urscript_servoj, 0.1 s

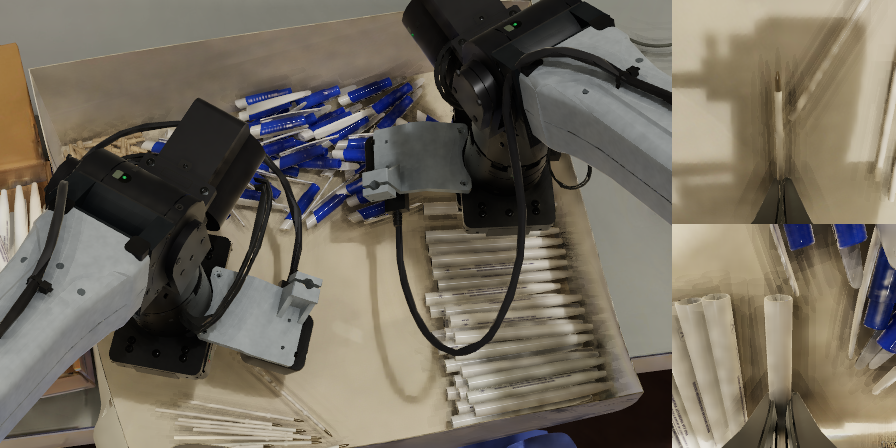R joints 19 123 88 -57 -1 -61, 366 -202 11, -5 -1 -100, 99 -16 -5, 8. L joints -41 131 100 -62 4 72, 312 49 10, -8 -2 -100, -92 38 7, 1. Camera 122 -28 856, 29 -6 -96, -20 -98 0
servoj([0.3342, 2.1508, 1.5353, -1.0032, -0.0112, -1.0691]) # right
rq_move(234) # right
servoj([-0.7137, 2.2871, 1.7511, -1.0904, 0.0659, 1.2540]) # left
rq_move(252) # left

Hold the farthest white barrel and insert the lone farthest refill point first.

servoj([0.3558, 2.0625, 1.7096, -1.2266, -0.0474, -1.0497]) # right
rq_move(255) # right
servoj([-0.7898, 2.1727, 1.8503, -1.2401, -0.1093, 1.2157]) # left
rq_move(255) # left
